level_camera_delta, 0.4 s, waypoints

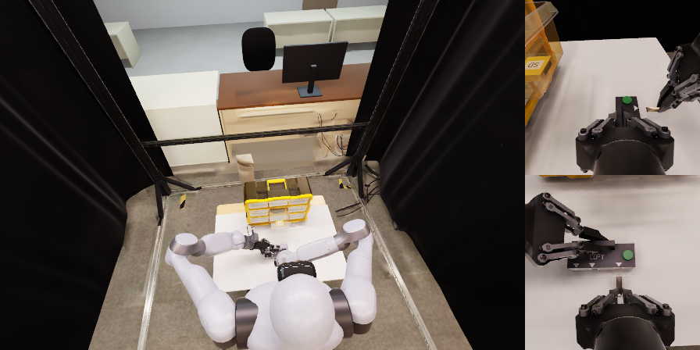R 73 1347 413, -1 97 26, 100 0 6, 10. L 45 1336 494, 76 64 5, 7 0 -100, 13. Camera 1383, -2 78 63, 100 3 0

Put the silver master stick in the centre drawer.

R500496501500500500494 L500500500500500500491
